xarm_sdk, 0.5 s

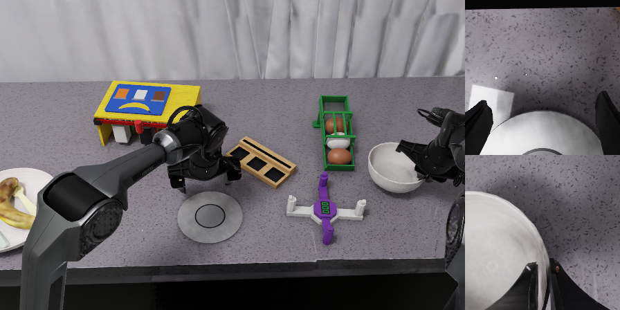R 383 -405 68, 43 -11 -90, -52 -84 -15, 9. L 389 58 32, 30 6 -95, 17 -98 -1, 91. Camera -251 0 726, 72 0 -69, 0 -100 0
right.set_servo_cartesian([382.6, -405.1, 67.9, -170.7, -24.6, -35.7])
right.set_gripper_position(73)
left.set_servo_cartesian([388.9, 58.1, 32.4, -179.5, -17.7, 9.8])
left.set_gripper_position(778)

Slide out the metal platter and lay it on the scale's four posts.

right.set_servo_cartesian([382.6, -405.2, 67.8, -170.8, -24.6, -35.7])
right.set_gripper_position(0)
left.set_servo_cartesian([388.2, 56.2, 6.2, -180.2, -18.1, 10.2])
left.set_gripper_position(779)
